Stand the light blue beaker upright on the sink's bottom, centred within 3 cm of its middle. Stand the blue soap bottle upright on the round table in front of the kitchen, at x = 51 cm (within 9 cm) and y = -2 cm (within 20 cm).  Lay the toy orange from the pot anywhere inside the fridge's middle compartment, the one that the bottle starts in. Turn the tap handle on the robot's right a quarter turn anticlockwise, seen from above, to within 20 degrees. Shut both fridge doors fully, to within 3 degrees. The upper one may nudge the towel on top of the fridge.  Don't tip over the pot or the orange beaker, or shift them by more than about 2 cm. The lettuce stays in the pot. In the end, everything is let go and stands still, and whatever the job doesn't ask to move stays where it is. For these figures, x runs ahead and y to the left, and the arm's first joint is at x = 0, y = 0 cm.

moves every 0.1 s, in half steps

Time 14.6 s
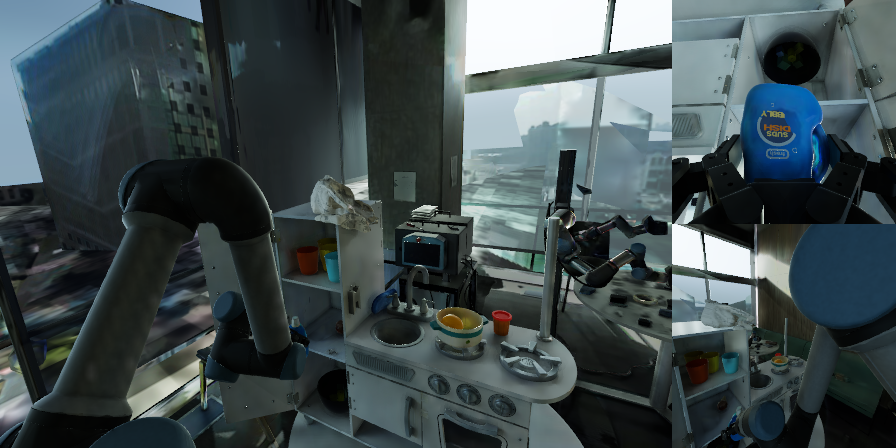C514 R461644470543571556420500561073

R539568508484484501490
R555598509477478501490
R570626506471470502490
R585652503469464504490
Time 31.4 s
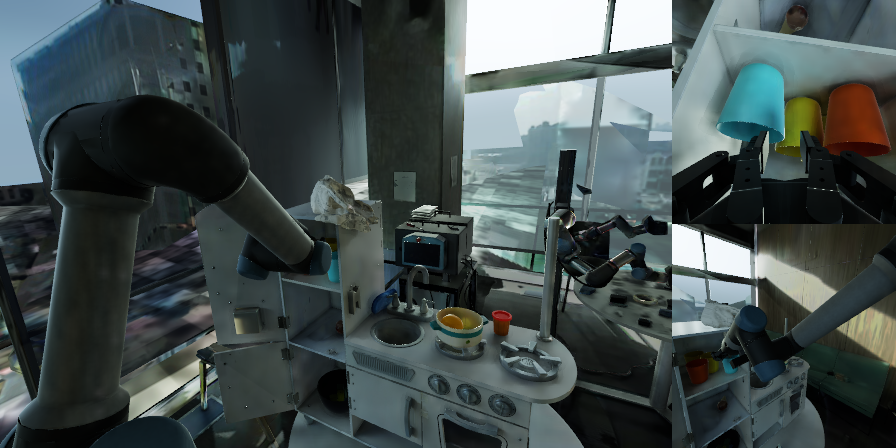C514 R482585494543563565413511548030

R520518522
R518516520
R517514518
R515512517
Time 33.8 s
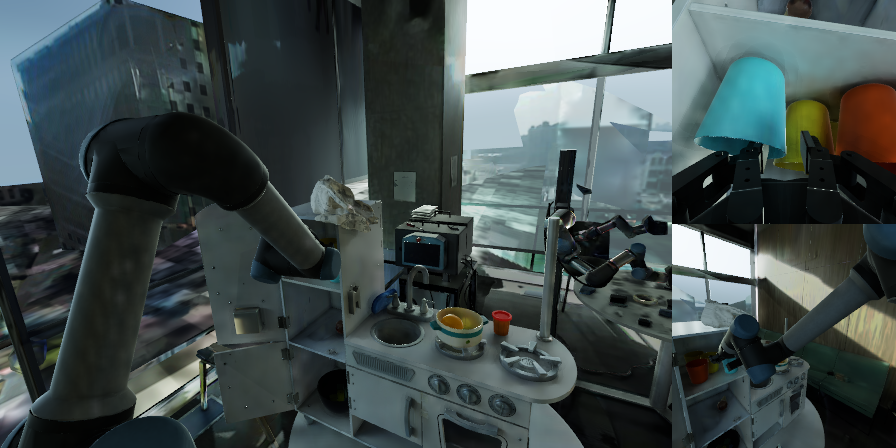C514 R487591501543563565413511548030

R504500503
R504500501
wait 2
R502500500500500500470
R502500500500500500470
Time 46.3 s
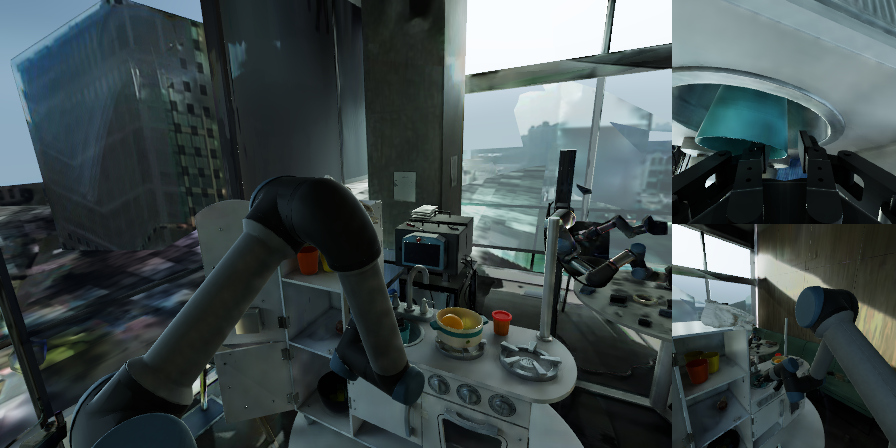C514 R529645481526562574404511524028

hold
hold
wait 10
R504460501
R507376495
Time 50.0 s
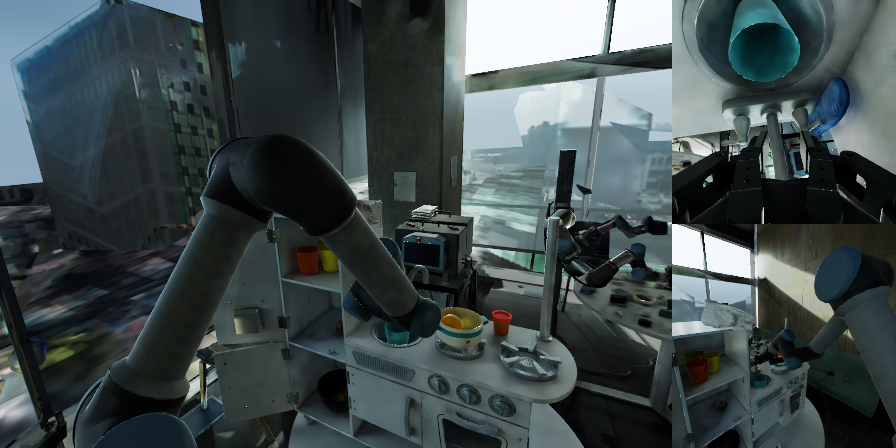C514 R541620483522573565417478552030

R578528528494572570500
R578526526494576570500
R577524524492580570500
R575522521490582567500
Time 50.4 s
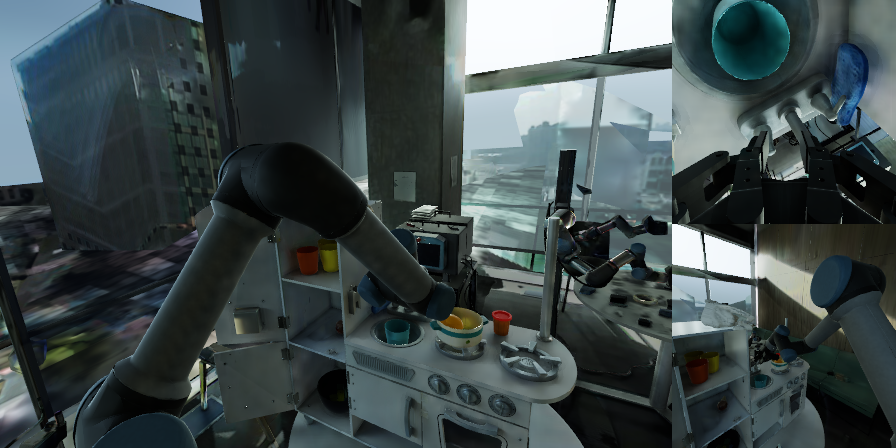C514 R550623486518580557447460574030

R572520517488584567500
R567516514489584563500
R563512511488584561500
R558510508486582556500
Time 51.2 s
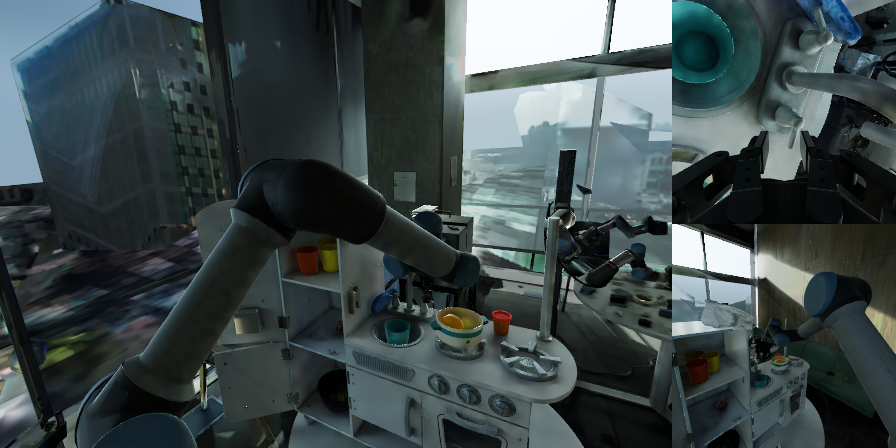C514 R563625488509592538525461589030

R529500496487558532500
R523500497489550526500
R519500498490540520500
R513502498493528515500
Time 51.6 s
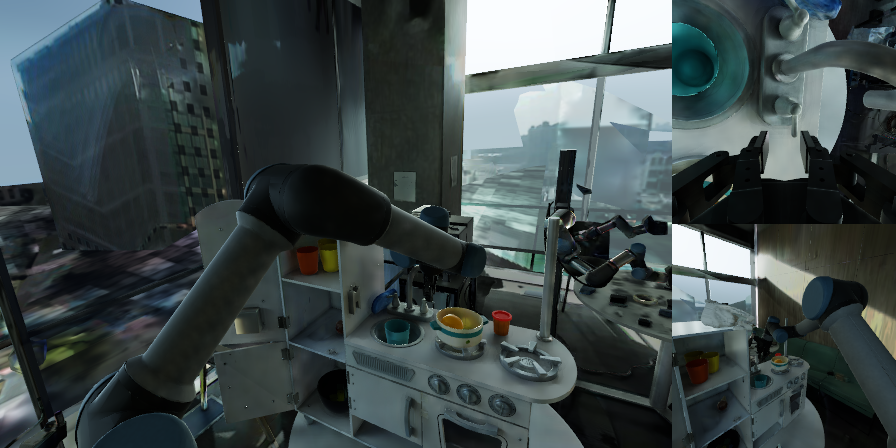C514 R566624488506594533546468583030

R511502498496518509500
R506502499497510505500
R504504499
R504504501
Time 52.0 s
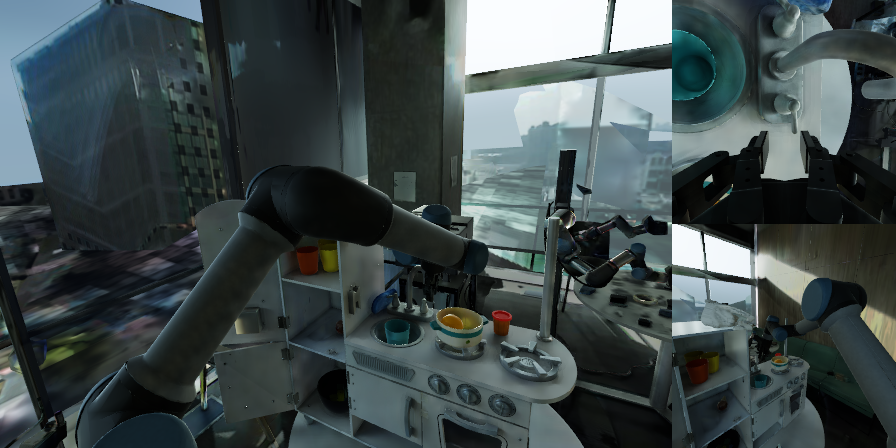C514 R567624488504595531553472580030

R502504500
R502504500
hold
hold
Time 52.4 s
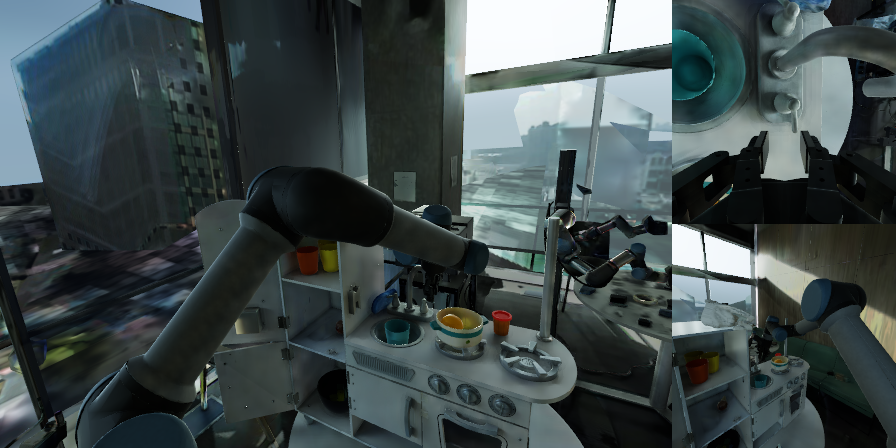C514 R567625488504595530553472580030

hold
hold
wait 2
R498508502500500498470
R496518501500500498470
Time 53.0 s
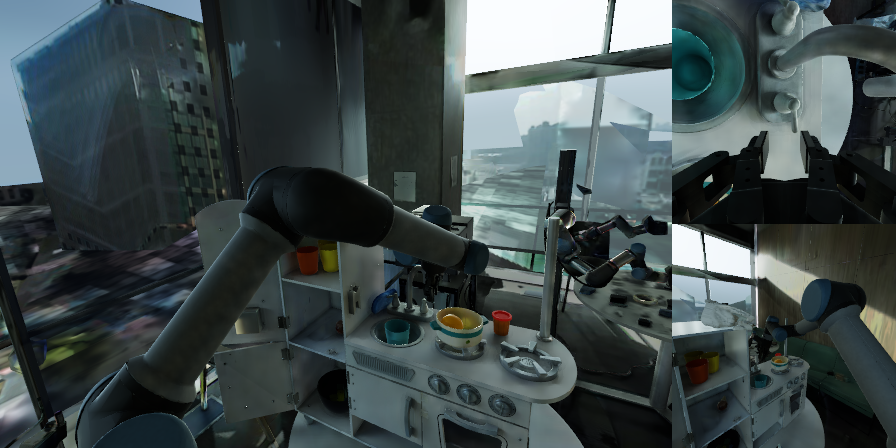C514 R567625488504595530553472580030

R494528501500500500470
R490536500
R487540502500500500478
R487544502500500500493
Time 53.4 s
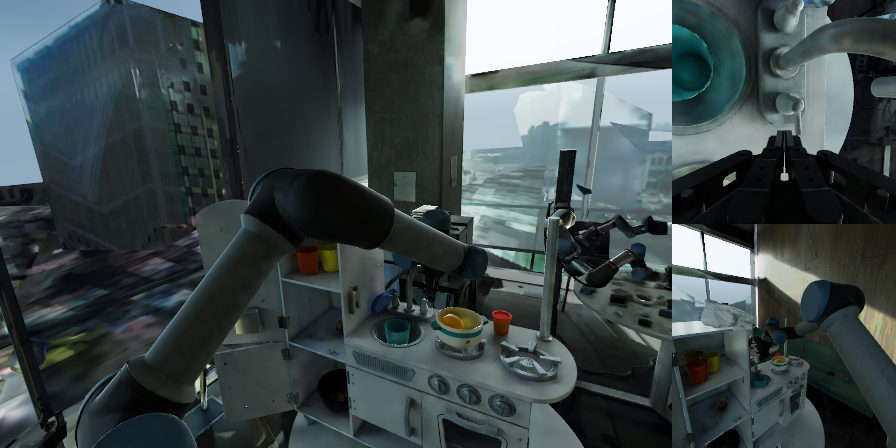C514 R567628488505595530553472580002

R487544502
R489542502
R499534506
R507526507
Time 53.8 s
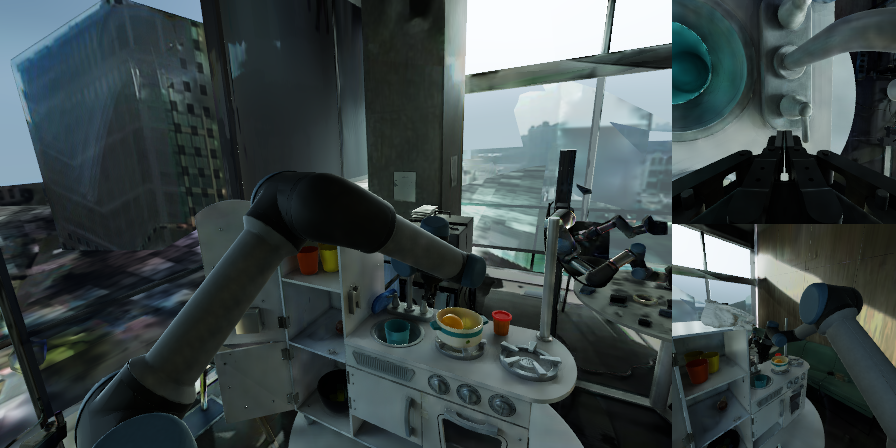C514 R566632488505595531553471580002

R512518511
R518510514
R519506516
R521504519
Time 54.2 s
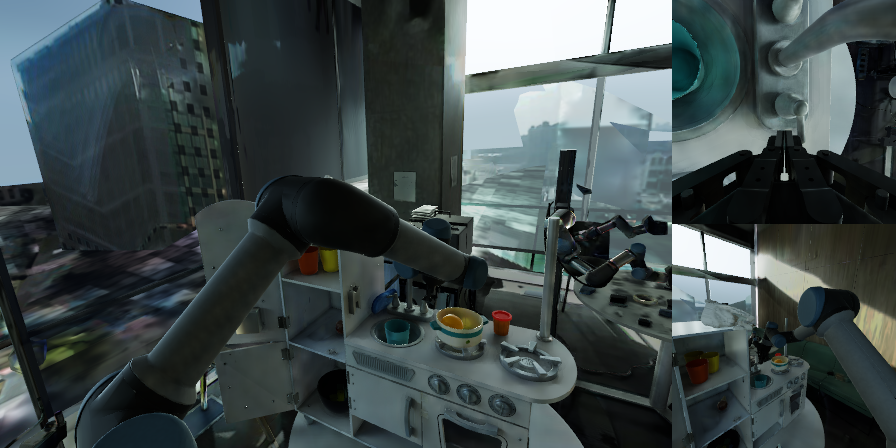C514 R568634489505595530553472580002

R520502520
R518500522
R515500526
R511500527
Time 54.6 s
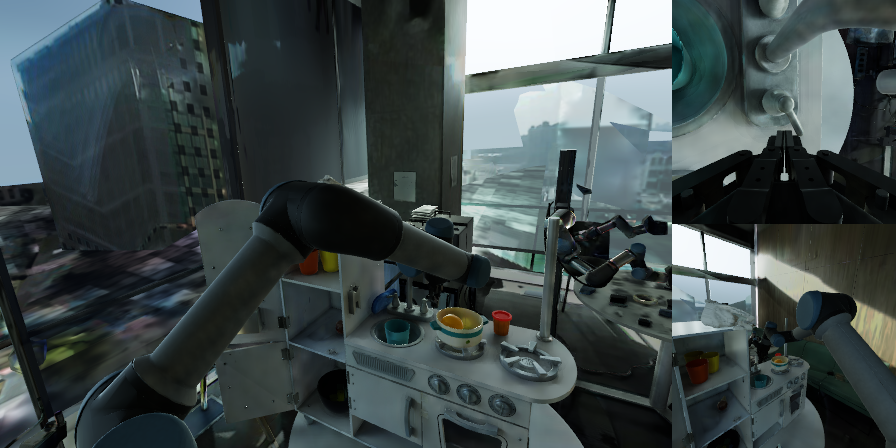C514 R571634492505595530553472580002

R508500522
R504500521
R502500521
R500502520
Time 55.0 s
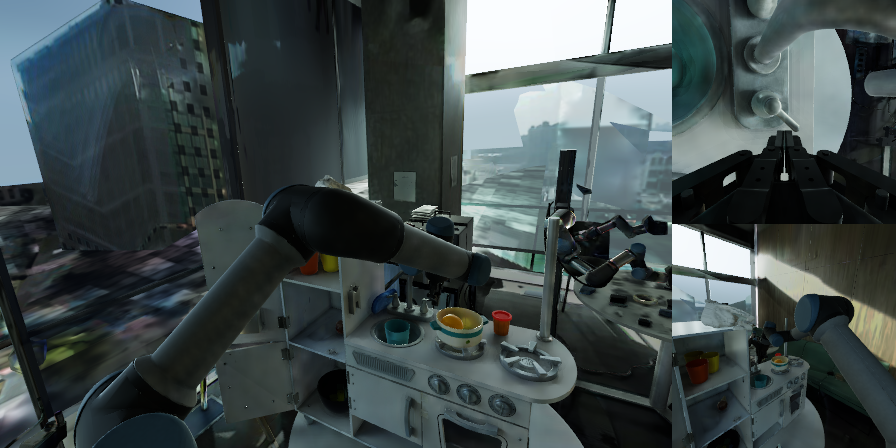C514 R572634494505595530553472580002

R498502520
R496502520
R496500518
R496500518
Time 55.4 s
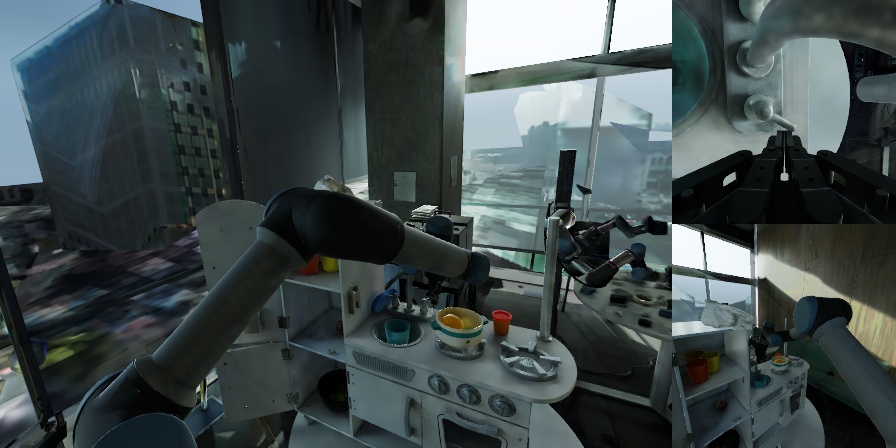C514 R572634496505595530553472580002

R495500515
R495500515
R493500513
R493500513
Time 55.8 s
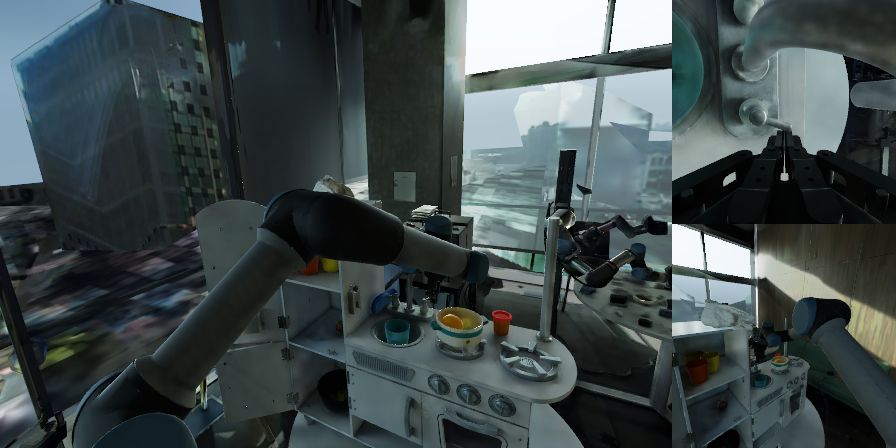C514 R572634498505595530553472580002

R494500511
R494502511
R494502509
R494502509
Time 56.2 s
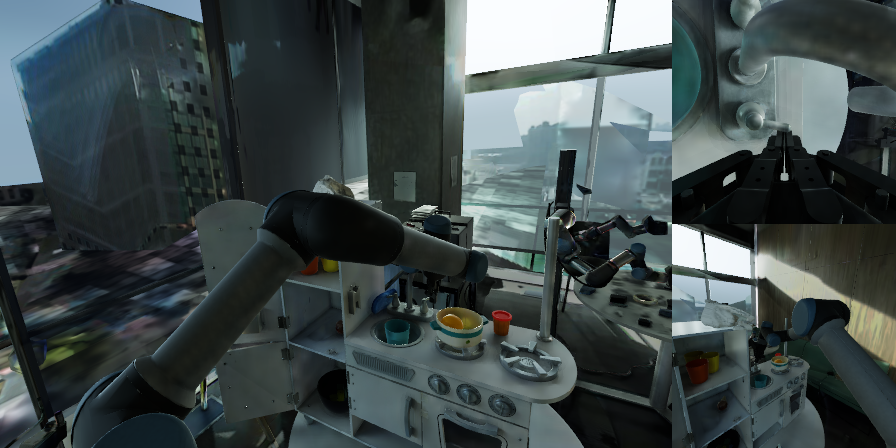C514 R572634499505595530553472580002

R494500509
R494500509
R494500509
R492500509
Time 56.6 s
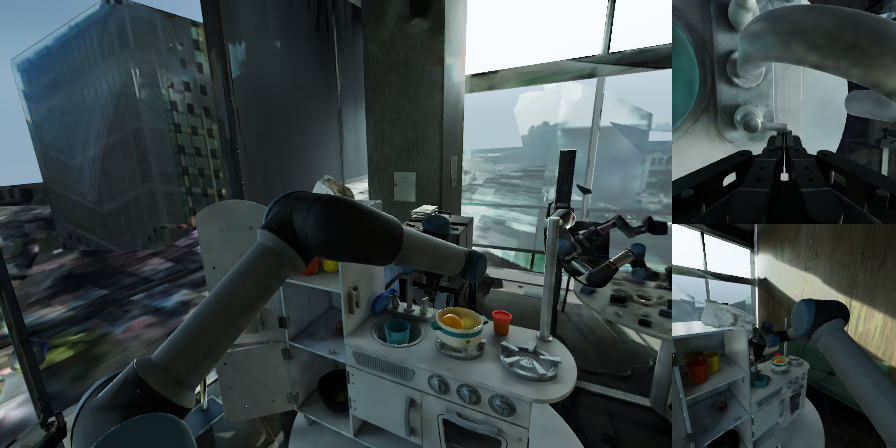C514 R571634500505595530553472580002

R492500509
R492500509
R494502509
R494502507
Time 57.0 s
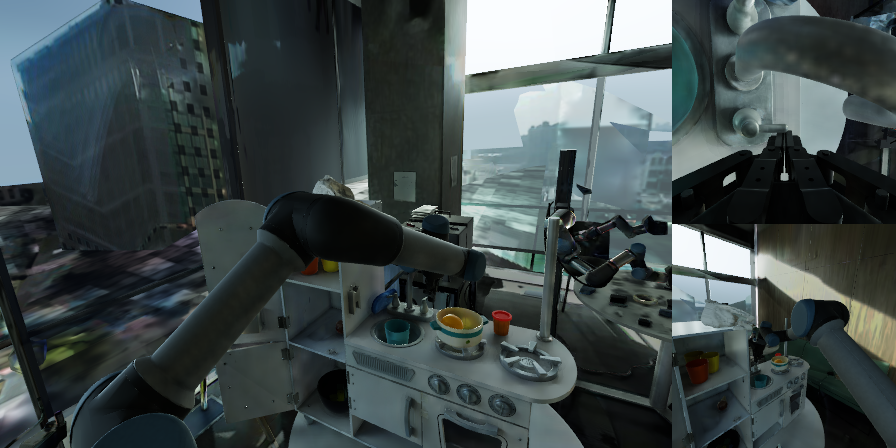C514 R571634500505595530553472580002

R495502505
R495500503
R495500503
R495500503
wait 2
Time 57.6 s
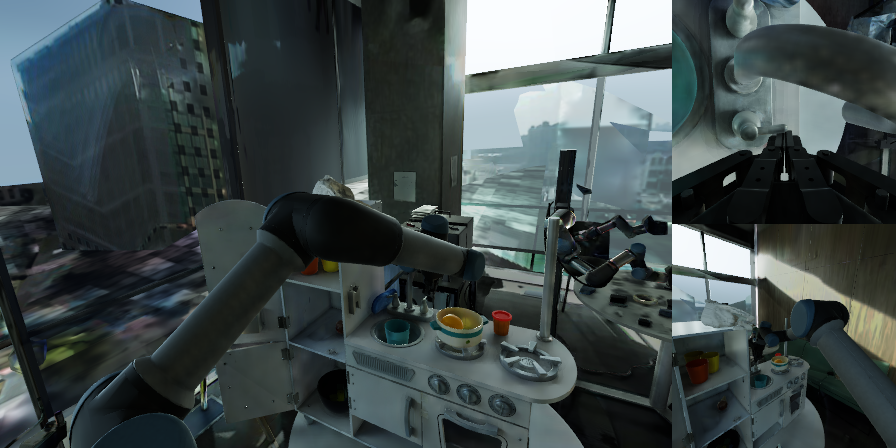C514 R570634501505595530553472580002

hold
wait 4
R509494487500500502499
R525478458496500507499
R544452415491500516499
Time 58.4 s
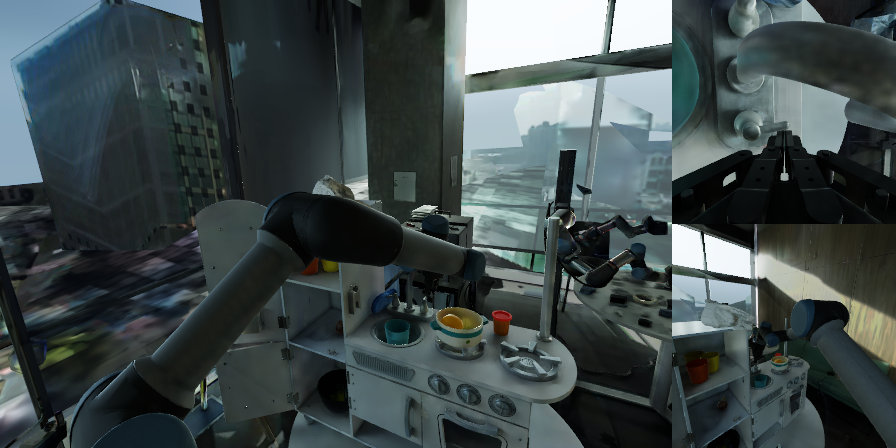C514 R571634500503595530554473580002

R564418364487502526499
R576386319485504534499
R574360287486504540499
R558382326490504531499
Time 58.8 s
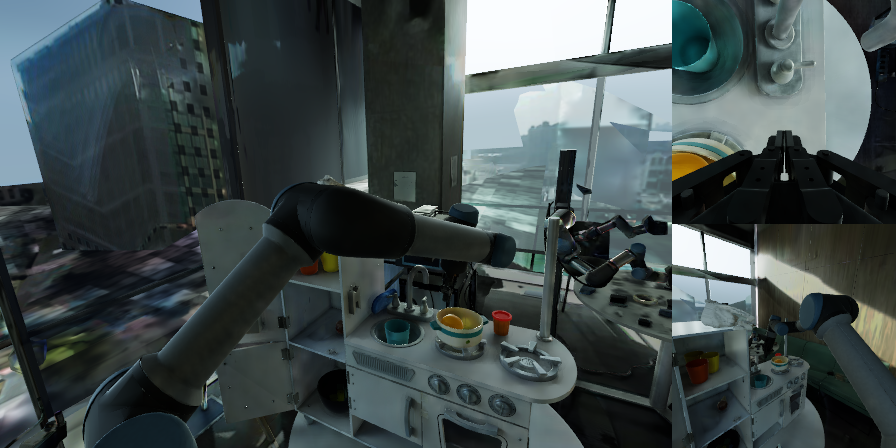C514 R579624481491597523557486581002

R545374319493504533499
R534372323496506532499
R524376331496506532499
R516392360499504526499
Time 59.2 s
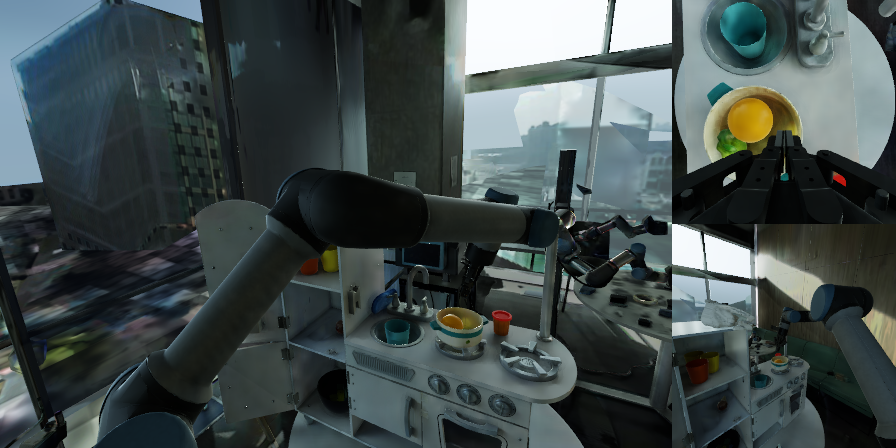C514 R583612462480596521560495580002

R509422404498504518499
R506448442500502510499
R504466468
R503478484
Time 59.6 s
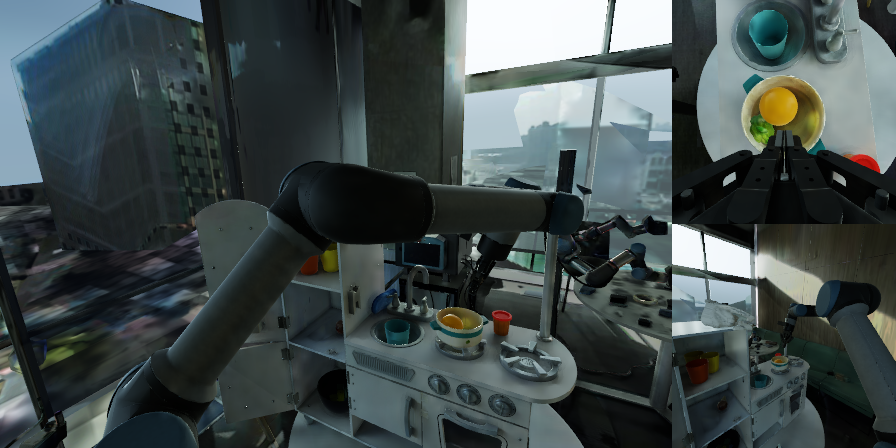C514 R584604451472594520561501579002

R504484491
R503486495
R503488496
R502492498
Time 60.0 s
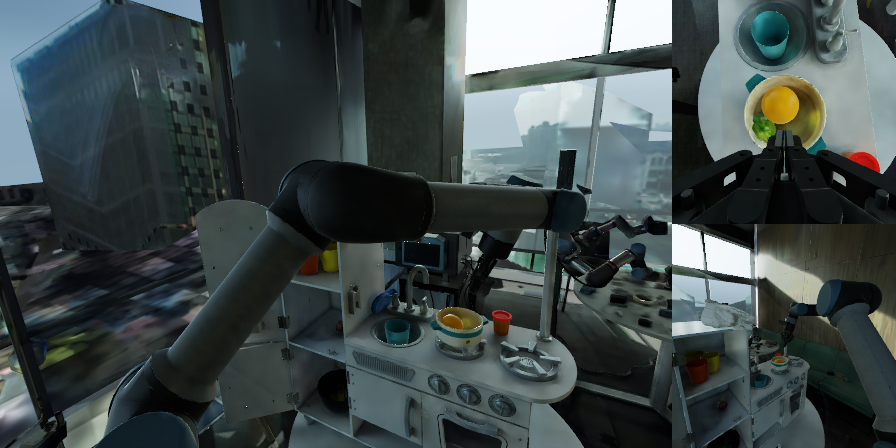C514 R584603450472594520561501579002

R500494500
R500498500
hold
hold
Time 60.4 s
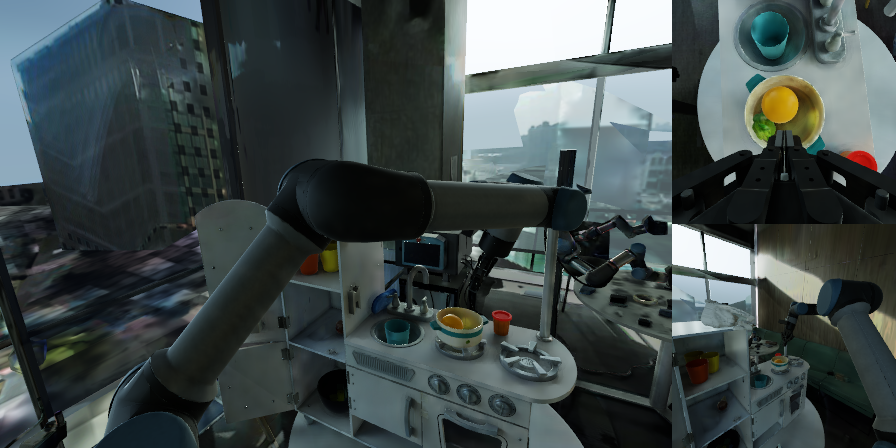C514 R584602450473594521561500579002

R500504502
R500504502
R500504500
R500504500
R500504500
R500504500
R495512503500496500540
R493520505500492500540
R491528506500488500540
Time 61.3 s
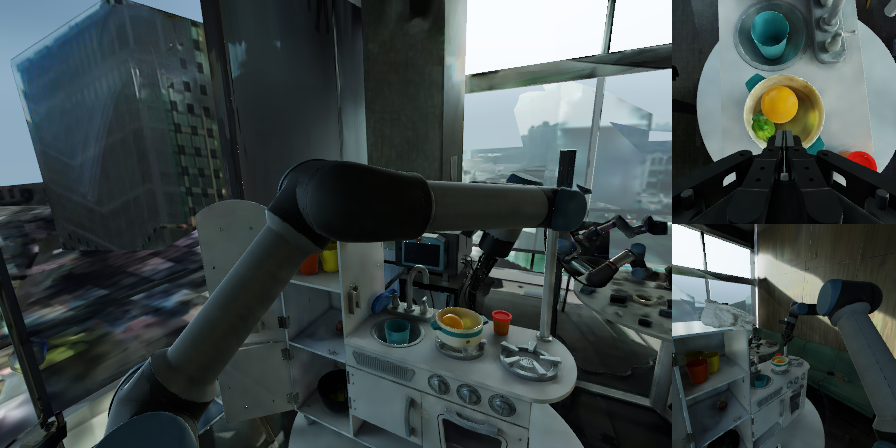C514 R584602450473594521560500580005

R486534507500486500540
R486538509500484500540
R484540509500482502538
R483540511500482502524
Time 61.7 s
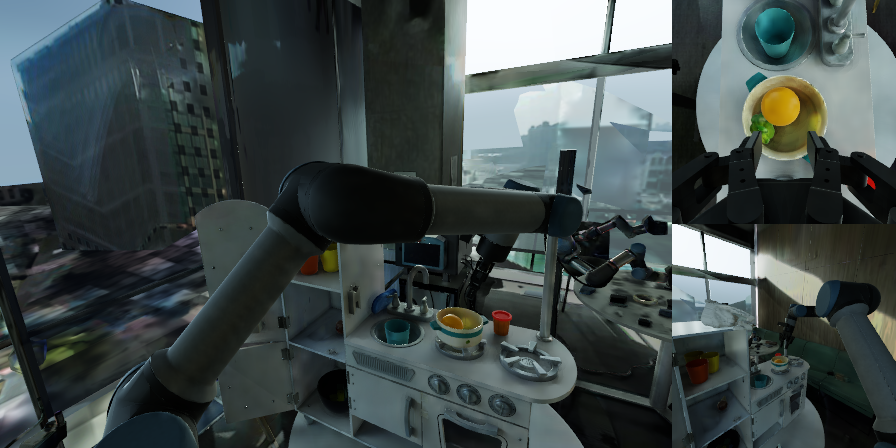C514 R583606451472594519555500583043

R483540511500482502520
R483540511500482502517
R484538509500482500507
R484538509500482500500
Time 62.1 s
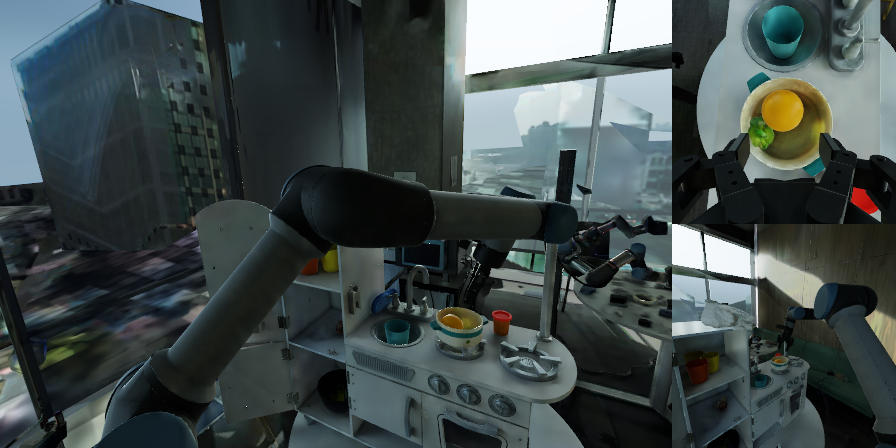C514 R581610453470594517549500587062

R484538509500482500500
R484538509500484500500
R482540509500484500500
R482540511498484502500
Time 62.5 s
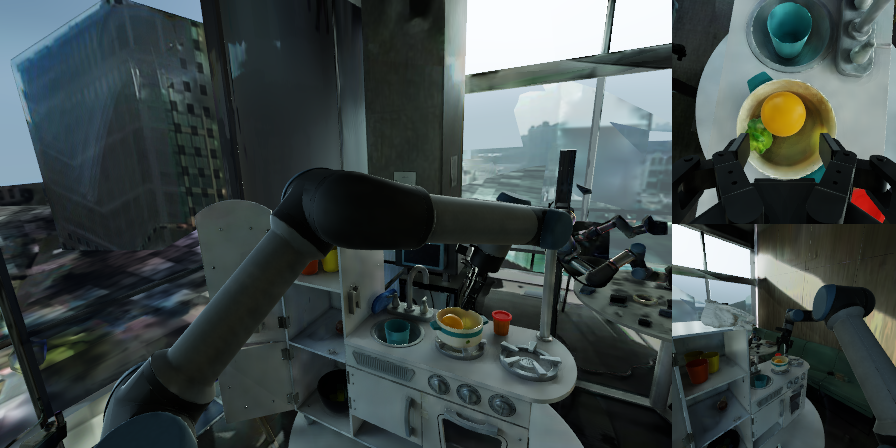C514 R580614454469594515543499590062

R482540511498482502500
R482542511498482502500
R482542511500480502500
R484542509500484500500
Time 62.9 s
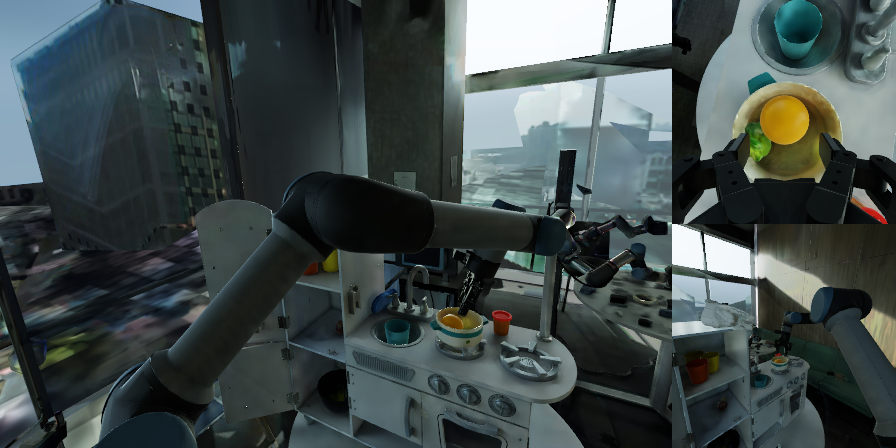C514 R578619455468594512536500593062

R484542509500488500500
R484542507500490500500
R484540507500494500500
R485538505
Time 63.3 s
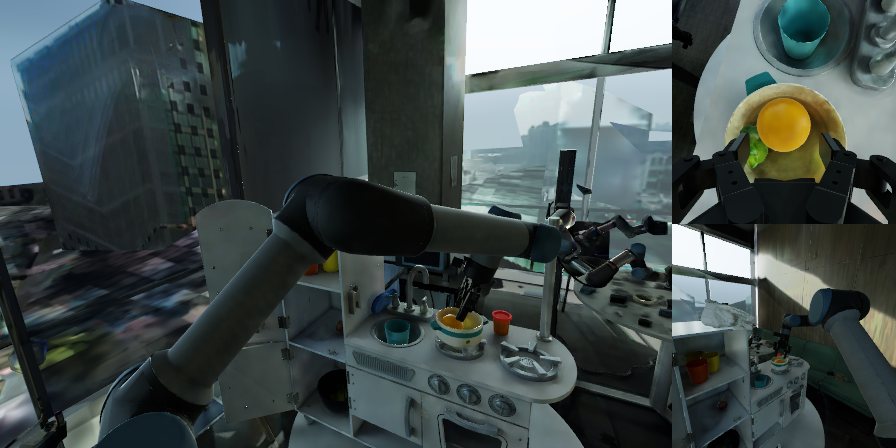C514 R576623456468594511532500595062

R485536505500496502500
R485534503
R487526503
R489524504
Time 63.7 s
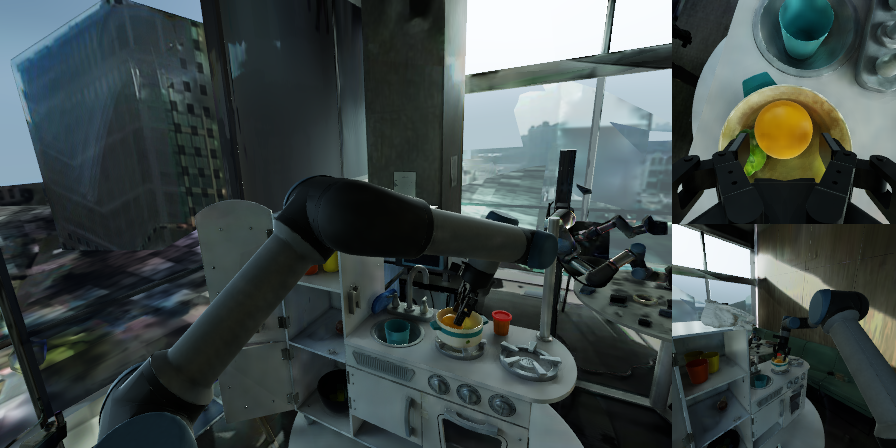C514 R575626456468594511531500595062

R489522502
R489522502
R489522502
R489522502
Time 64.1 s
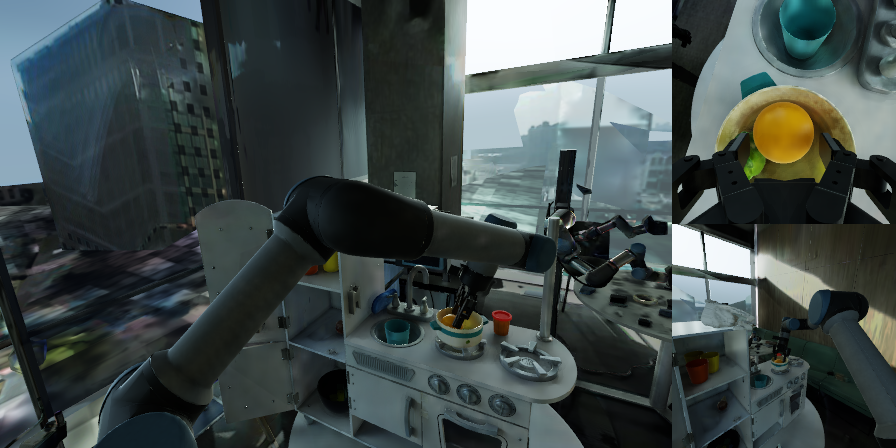C514 R574628456467594511531500595062

R489520502
R491520502
R491518502
R491516502
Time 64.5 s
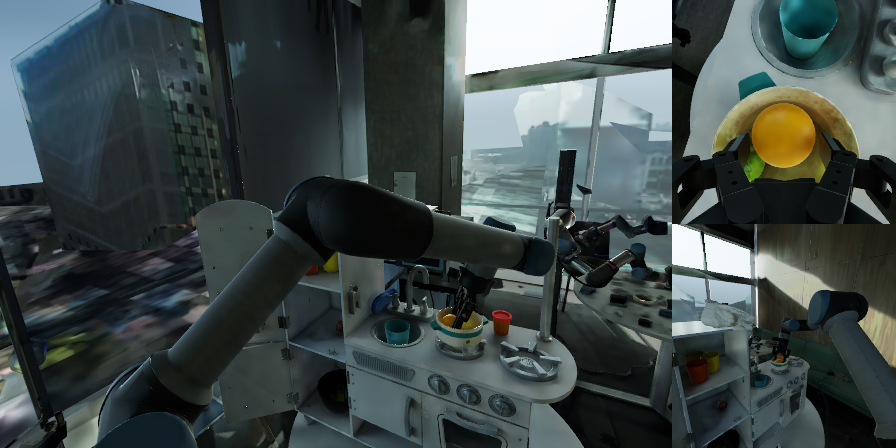C514 R574630457467594511531500595062

R491516502
R492516500
R492516500
R492516500
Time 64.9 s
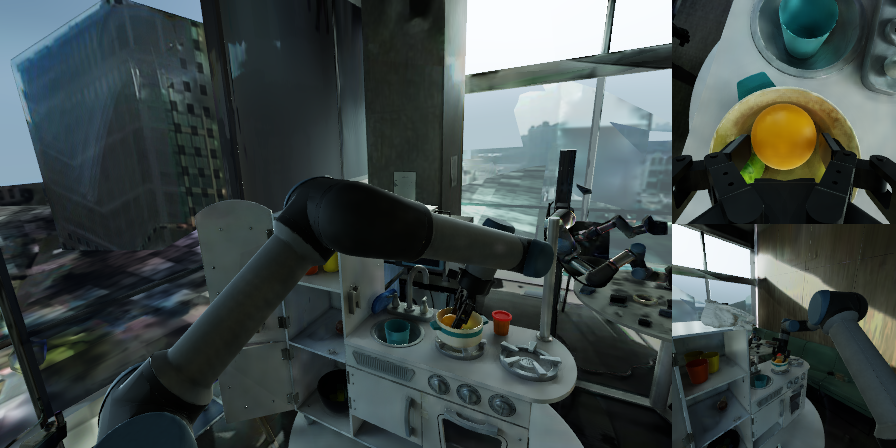C514 R574631457468594511531500595062

R492516500
R492516500
R492516500
R492516500
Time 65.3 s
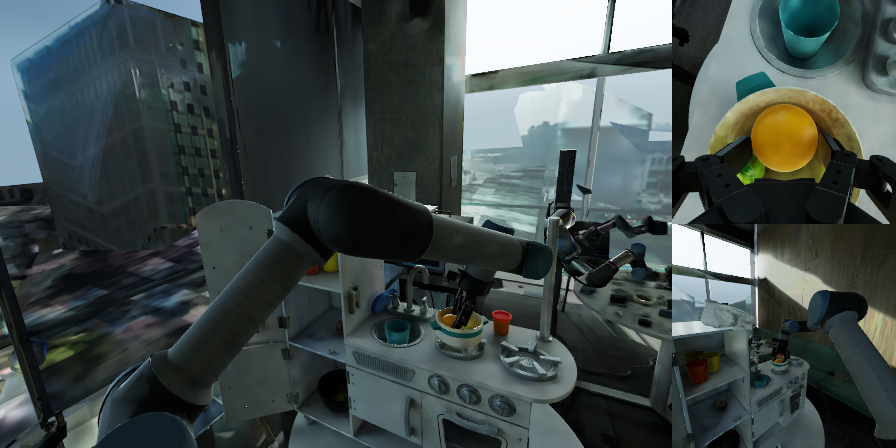C514 R573632457468594511531500595062

R491516502
R491514502
R492512500
R494510501
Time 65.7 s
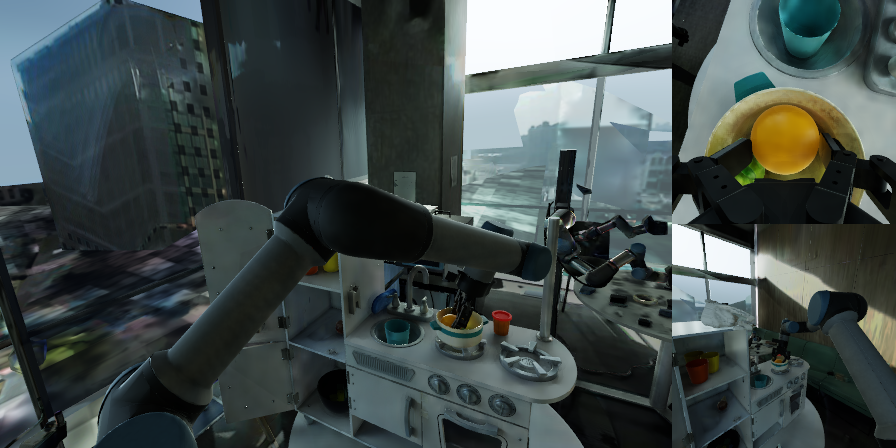C514 R573633457468594511531500595062

R494510501
R494508501
R496506499
R498504500
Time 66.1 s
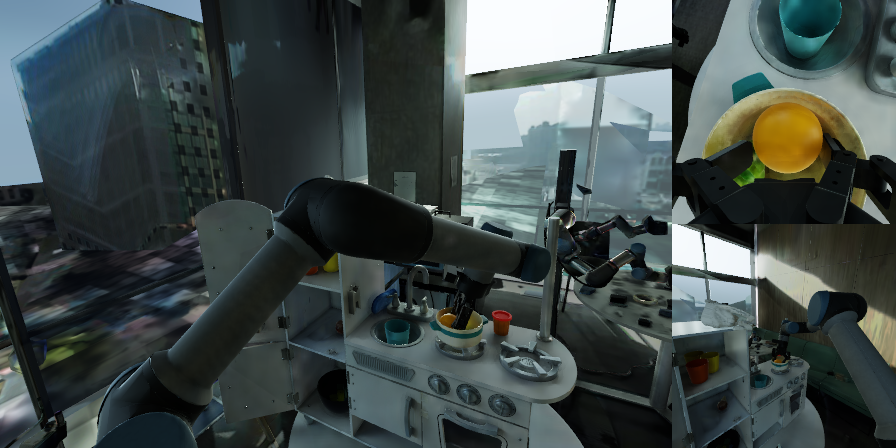C514 R572633457467594511531500595062

hold
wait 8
R496490499498500498500
R496478501497502495500
R496466501497504493500
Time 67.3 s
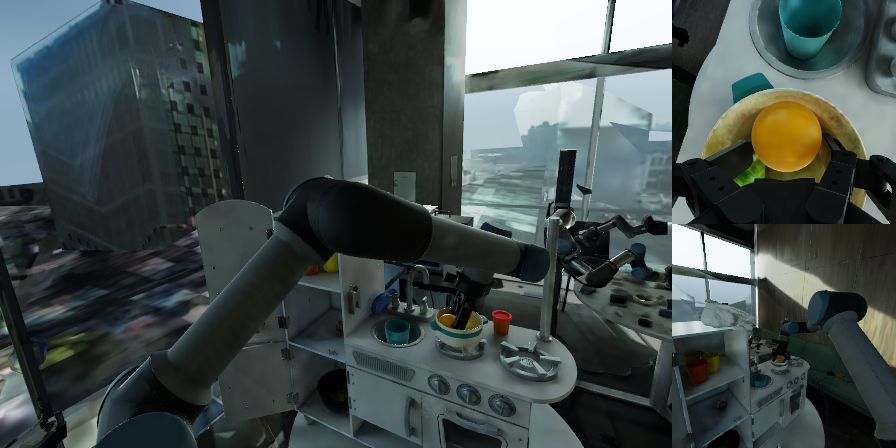C514 R572633457468594510531500595062

R498468502497504493500
R497466504497508487500
R497468504493514482500
R497472505492516478500
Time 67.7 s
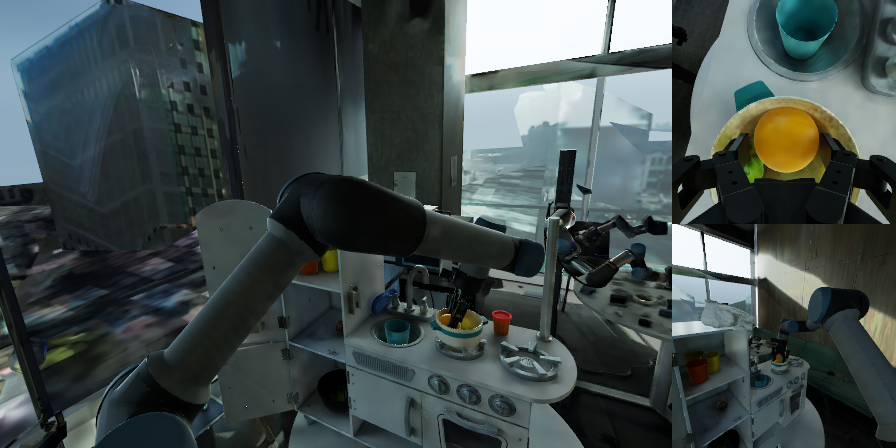C514 R571631457472595509534501594062

R497474505492516478500
R499478504495512483500
R500480502497508487500
R502482502500504492500
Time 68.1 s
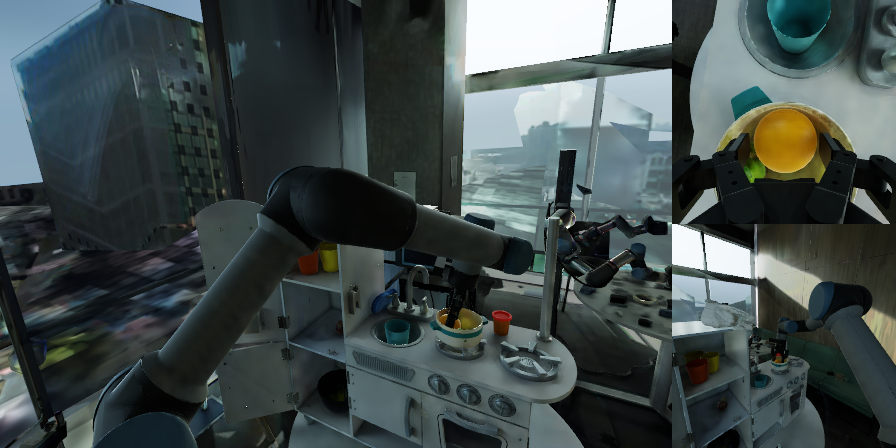C514 R571630458479597508539501592062

R502484500
R502486500
R504486501
R504488501
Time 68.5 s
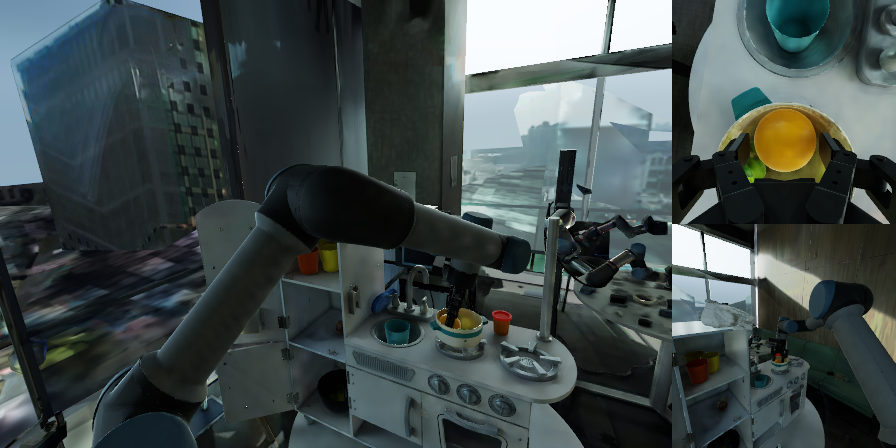C514 R571629458480598508540500592062

R502490500
R502494500
hold
hold
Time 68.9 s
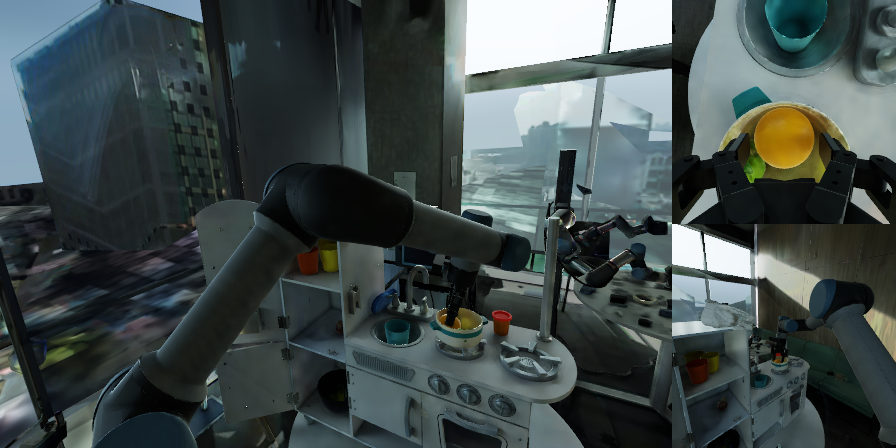C514 R571627458481598509540500592062

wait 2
R500506500
R500512500
R500514500
R500518500
R498520500
R498522500
R496524499
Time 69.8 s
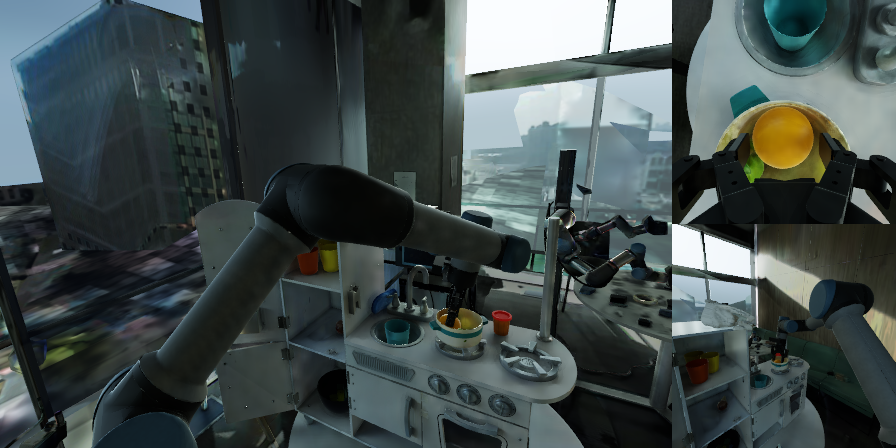C514 R571628458482598509540499592062

R496524499
R496522499
R496522499
R496520499
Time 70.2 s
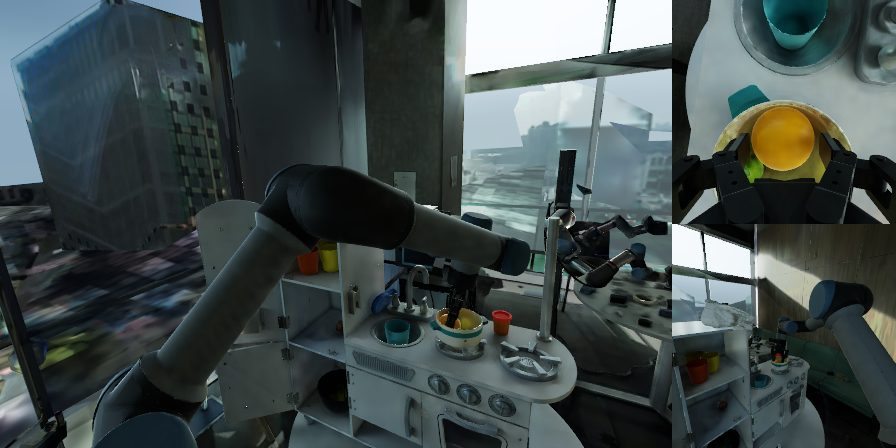C514 R571629458482598509540499592062

R496520499
R496520499
R496520499
R496520499
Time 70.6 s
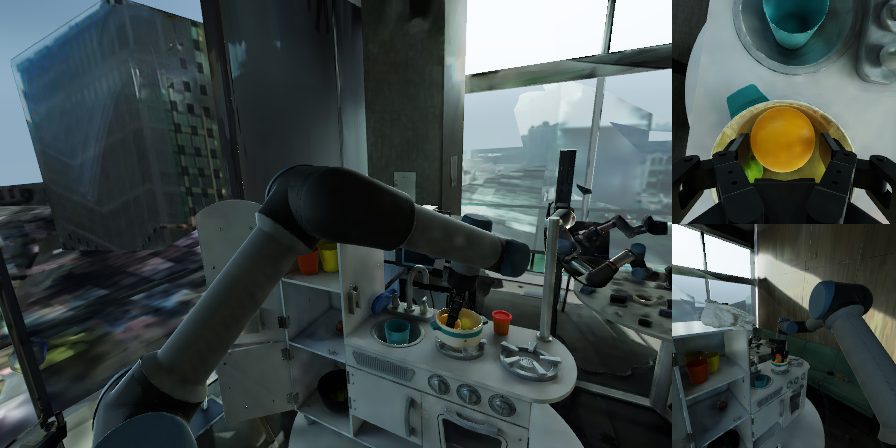C514 R571630458482598509540499592062

R496520499
R496520499
R496520499
R496520499
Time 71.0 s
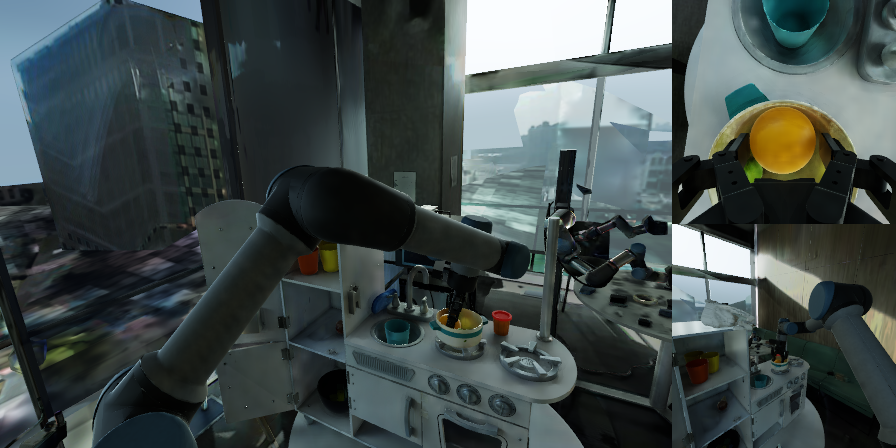C514 R571631458482598509540499592062

R496520499
R496518499
R496516499
R496514499
